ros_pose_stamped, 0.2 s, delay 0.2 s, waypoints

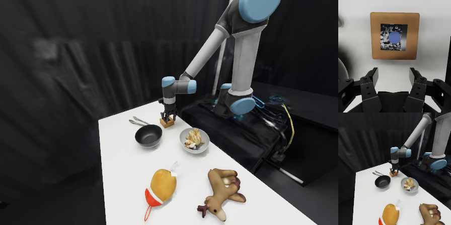R 418 -134 75, 1 0 -100, -100 1 -1, 55. Camera 698 354 524, -40 -72 -56, -85 52 -6
pose: {position: {x: 0.4179, y: -0.1345, z: 0.0750}, orientation: {x: -0.705, y: 0.710, z: -0.001, w: 0.004}}
gripper: {position: 0.0548}

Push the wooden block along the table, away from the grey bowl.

pose: {position: {x: 0.4179, y: -0.1345, z: 0.0500}, orientation: {x: -0.707, y: 0.707, z: 0.000, w: 0.004}}
gripper: {position: 0.0546}
